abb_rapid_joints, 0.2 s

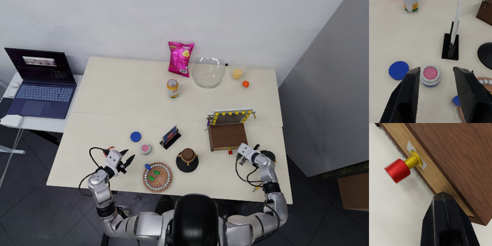R joints -31 -63 24 12 18 14 44, 351 -229 53, 55 43 -72, 81 -49 32, 0. L joints 3 48 50 -24 -23 56 -69, 258 282 173, 77 -48 -42, -53 -85 0, 34. Camera 56 42 1001, 40 2 -92, 7 -100 1
T_ROB_R: MoveAbsJ [-30.6,-63.0,24.2,11.7,17.9,13.9,44.3], vmax, fine, tool0;
T_ROB_R: g_MoveTo 0.0;
T_ROB_L: MoveAbsJ [2.7,47.7,50.2,-23.8,-22.6,55.7,-69.4], vmax, fine, tool0;
T_ROB_L: g_MoveTo 34.3;

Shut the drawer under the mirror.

T_ROB_R: MoveAbsJ [-31.8,-62.4,24.4,12.4,17.0,13.2,43.5], vmax, fine, tool0;
T_ROB_L: g_MoveTo 36.0;
